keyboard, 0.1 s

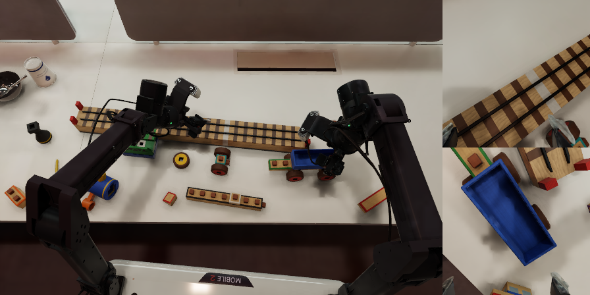R 277 691 319, -2 99 13, 53 -10 84, 66. L -79 735 458, 56 68 47, 74 -16 -66, 71. Camera 878, 0 90 44, 100 0 0

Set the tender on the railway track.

R> d3 r1 s2 e3 L> d16 f3 i1 e2 l1
